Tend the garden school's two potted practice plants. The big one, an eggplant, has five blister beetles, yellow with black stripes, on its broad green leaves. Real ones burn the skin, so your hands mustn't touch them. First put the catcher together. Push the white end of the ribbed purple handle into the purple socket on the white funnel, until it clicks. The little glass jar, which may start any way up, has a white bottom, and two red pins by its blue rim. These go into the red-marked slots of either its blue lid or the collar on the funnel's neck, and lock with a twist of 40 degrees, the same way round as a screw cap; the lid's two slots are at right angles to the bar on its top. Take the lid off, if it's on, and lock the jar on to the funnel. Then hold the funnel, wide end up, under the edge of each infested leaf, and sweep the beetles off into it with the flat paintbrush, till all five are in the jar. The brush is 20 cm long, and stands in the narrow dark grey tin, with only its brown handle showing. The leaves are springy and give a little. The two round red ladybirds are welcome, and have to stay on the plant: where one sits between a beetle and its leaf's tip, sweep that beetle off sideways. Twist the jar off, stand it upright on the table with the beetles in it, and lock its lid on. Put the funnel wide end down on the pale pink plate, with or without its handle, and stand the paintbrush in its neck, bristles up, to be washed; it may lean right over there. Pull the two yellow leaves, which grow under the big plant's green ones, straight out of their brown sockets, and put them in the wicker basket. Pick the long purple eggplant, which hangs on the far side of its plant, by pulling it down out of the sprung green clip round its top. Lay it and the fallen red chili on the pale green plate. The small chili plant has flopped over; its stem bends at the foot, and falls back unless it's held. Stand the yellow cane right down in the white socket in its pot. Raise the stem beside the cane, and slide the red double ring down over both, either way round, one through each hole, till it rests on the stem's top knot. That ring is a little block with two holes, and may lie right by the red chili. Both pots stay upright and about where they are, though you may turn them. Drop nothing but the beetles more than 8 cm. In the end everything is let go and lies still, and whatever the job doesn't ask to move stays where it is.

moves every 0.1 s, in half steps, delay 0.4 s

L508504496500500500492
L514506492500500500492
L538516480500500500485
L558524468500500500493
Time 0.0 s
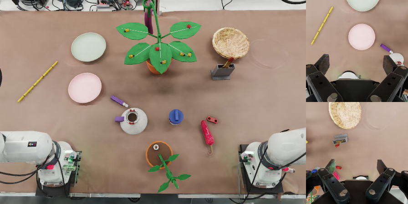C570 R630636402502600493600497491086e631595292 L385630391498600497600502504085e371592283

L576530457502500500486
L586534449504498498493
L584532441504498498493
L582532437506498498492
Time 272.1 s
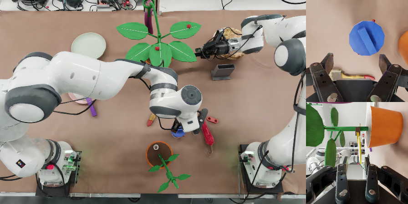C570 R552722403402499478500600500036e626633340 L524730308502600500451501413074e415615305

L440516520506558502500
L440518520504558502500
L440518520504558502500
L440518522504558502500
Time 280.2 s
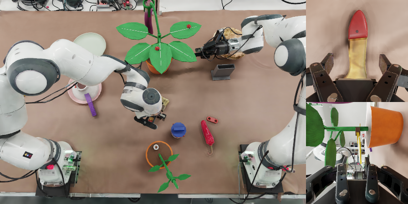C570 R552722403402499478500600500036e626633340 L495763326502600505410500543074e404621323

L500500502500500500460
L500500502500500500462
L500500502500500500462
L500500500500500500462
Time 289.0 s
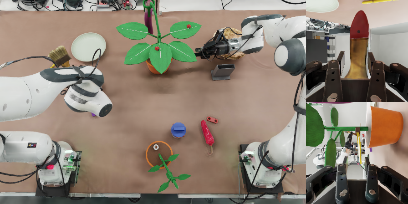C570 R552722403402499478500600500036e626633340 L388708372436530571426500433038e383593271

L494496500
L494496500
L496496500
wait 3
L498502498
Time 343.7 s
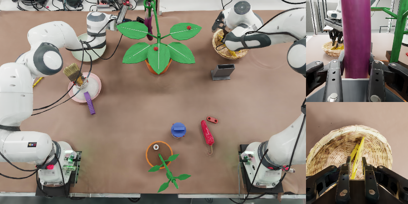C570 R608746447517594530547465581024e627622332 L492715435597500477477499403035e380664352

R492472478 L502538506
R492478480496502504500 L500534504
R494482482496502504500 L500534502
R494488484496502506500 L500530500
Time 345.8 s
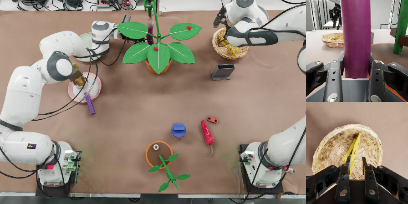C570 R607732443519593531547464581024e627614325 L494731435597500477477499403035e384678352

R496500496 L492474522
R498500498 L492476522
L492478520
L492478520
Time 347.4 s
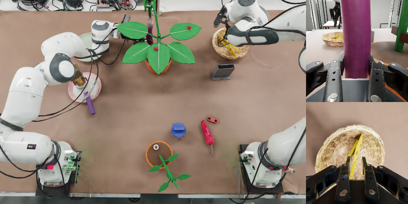C570 R606732443517594529547466582024e627614325 L493731437597501477477500403035e385680351

L466496514494496512490
L446496520492494520490
L422494531488492530490
L404492531486492538490
L414492521488492536490
L410494517488492538490
L406498513486492540490
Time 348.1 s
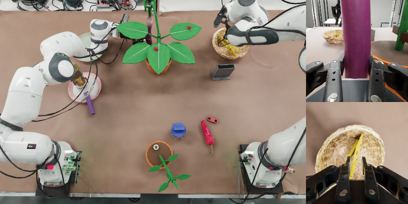C570 R606732442517594529547466582024e627614325 L491732438597502478478497403035e384680352

L414502509486492538490
L406502509486492540490
L400502507484490542490
L412504503486492536490
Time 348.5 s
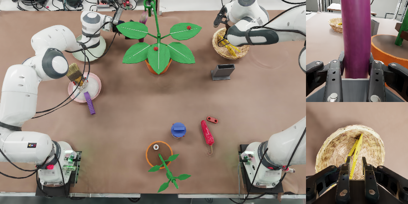C570 R606732442517594529547466582024e627614325 L479730445597517481483487402035e380672353

L404502497486490538490
L396502491486490540490
L410502489488492534490
L402500483486492536490
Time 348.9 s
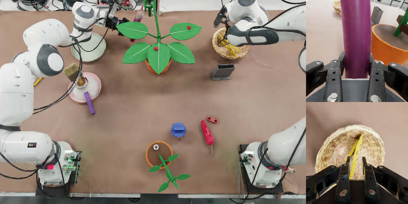C570 R606732442517594529547466582024e627614325 L468731448593533482489478403035e377664352

L396500477484490540490
L410500475486492534490
L404498471486492536490
L398498467484492538490
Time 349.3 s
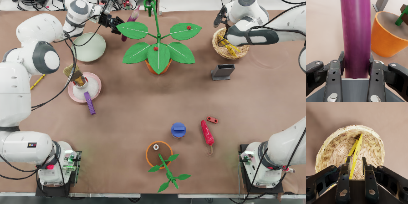C570 R606732443517594529547466582024e627614325 L456731449586547482496471404035e376657352

L410498467486494534490
L404500467486494534490
L398502465486494536490
L400504467486494534490
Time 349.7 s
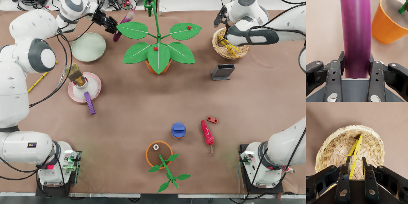C570 R607732443517594529547466582024e627614325 L447732449579558482504465406035e374652350

L394506465486492534490
L390506463486492534490
L386508463486492534490
L384508461486492534490
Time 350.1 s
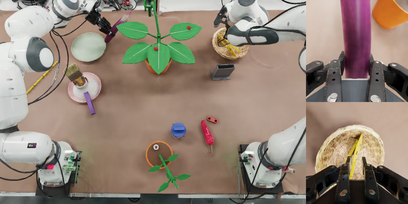C570 R607732443517594529547466582024e627614325 L434734446568571479513460409035e374647349

L384506461488492534490
L382506459488494534490
L384508457486494532490
L384510457486492532490
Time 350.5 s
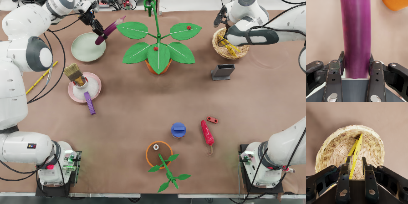C570 R607732443517594529547466582024e627614325 L421737444556579476522457412035e374645348

L400510463488492528490
L414516465490494524490
L428518467492496520490
L442518470492496514490
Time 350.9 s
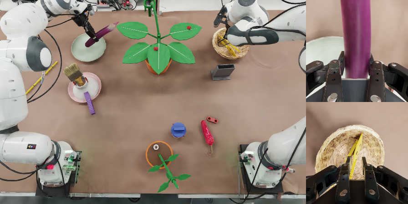C570 R607732443517594529547466582024e627614325 L408740442544585473530457415035e374643348

L454522476494496510490e492486496
L464526480496496506490
L470526484
L476526488
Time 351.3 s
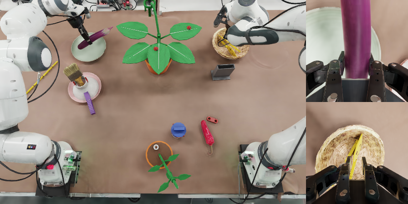C570 R607732443517594529547466582024e627614325 L396744439533589469538458418035e373643348

L478526492
L478524494
L480518496
L480516496
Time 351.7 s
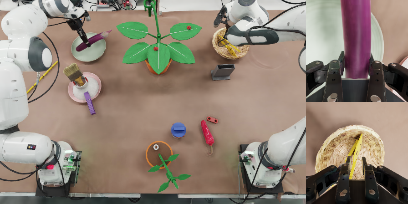C570 R607732443517594529547466582024e627614325 L393747437530590467540457419035e374644348

L480514496
L480512496
L480510496
L480506496
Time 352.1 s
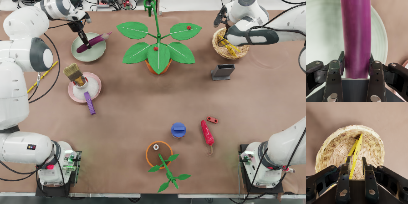C570 R607732443517594529547466582024e627614325 L393751436529590467540457419035e374645348

L480504496
L480502496
L482500496
L486498494
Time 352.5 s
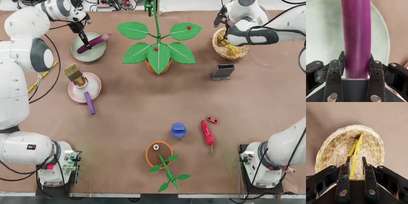C570 R607732443517594529547466582024e627614325 L393752436529590467541457419035e374646349

L494494494
L500492494
L504490494
L502490494
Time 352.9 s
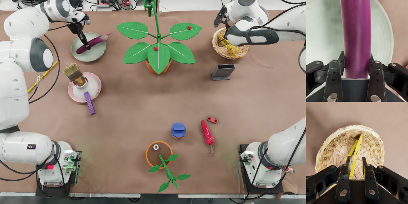C570 R607732443517594529547466582024e627614325 L391753436530590468542457420035e373646349

L502490494
L500490494
L500490494
L500490494
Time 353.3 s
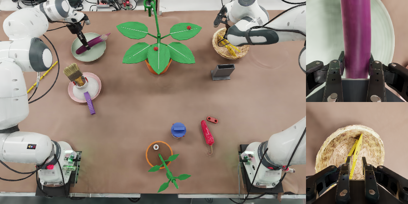C570 R607732443517594529547466582024e627614325 L390754436530590468542457420035e372646349

L500490494
L500492496
L500494498
hold
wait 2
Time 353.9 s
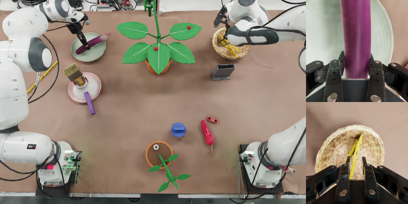C570 R607732443517594529547466582024e627614325 L390753436530590468541457420035e372645348

hold
hold
hold
hold
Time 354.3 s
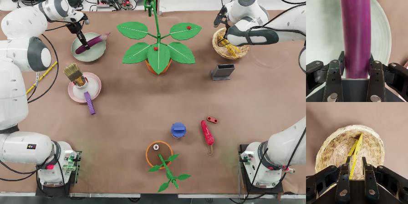C570 R607732443517594529547466582024e627614325 L390752436530590468541457419035e372644348

hold
hold
L502502502500500500514
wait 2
L502502502500500500496
L502502502500500500487
L502502502500500500488
hold
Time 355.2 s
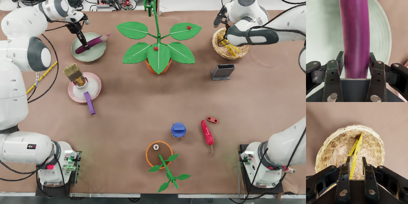C570 R606732443517594529547466582024e627614325 L390752436530590468541457419041e372644348

hold
hold
hold
hold
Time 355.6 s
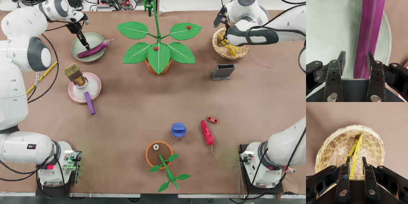C570 R606732443517594529547466582024e627614325 L390752436530590468541457419037e372644348

hold
hold
L500502502500500500513
L500502502500500500513
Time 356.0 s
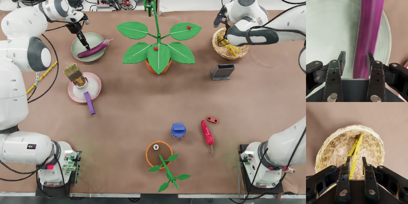C570 R606732443517594529547466582024e627614325 L390752436530590468541457419037e372644348

L500502502500500500512
hold
hold
hold
hold
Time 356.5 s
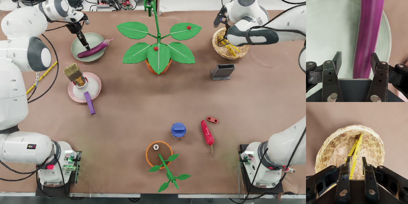C570 R606732443517594529547466582024e627614325 L390752436530590468541457419049e372644348

hold
hold
hold
L500500502500500500506
L500500502500500500506
L500500502500500500505
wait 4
